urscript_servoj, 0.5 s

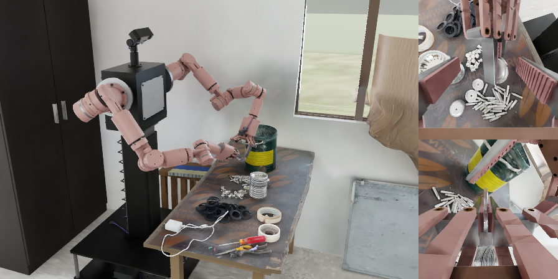R joints -54 88 52 -68 66 34 -90, 441 104 166, 29 84 -46, 75 10 66, 4. L joints -140 -92 118 -67 -59 90 61, 445 94 181, -18 -53 -83, -94 34 -1, 76. Camera 939 -1676 929, -32 88 -34, 94 34 0
servoj([-0.9359, 1.5274, 0.8994, -1.1839, 1.1565, 0.6010, -1.5701]) # right
rq_move(243) # right
servoj([-2.4466, -1.6023, 2.0545, -1.1689, -1.0247, 1.5788, 1.0625]) # left
rq_move(17) # left

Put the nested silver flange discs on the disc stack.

servoj([-0.8533, 1.4878, 0.7636, -1.1592, 1.2028, 0.5259, -2.1693]) # right
rq_move(255) # right
servoj([-2.4083, -1.5742, 1.9328, -1.0607, -1.1473, 1.5349, 1.2507]) # left
rq_move(41) # left
